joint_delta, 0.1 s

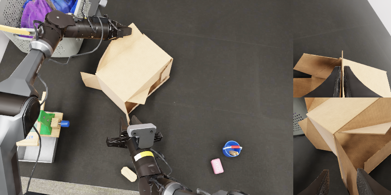R joints 70 116 -50 54 -48 -1, 293 69 106, 81 44 -38, 28 -87 -40, 32. L joints -1 135 -115 -64 57 48, 564 107 177, 39 -77 -50, -52 -64 57, 3. Camera 85 -12 854, 36 4 -93, 12 -99 0

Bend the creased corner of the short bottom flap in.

R502498499502490499500 L496503490509508489498
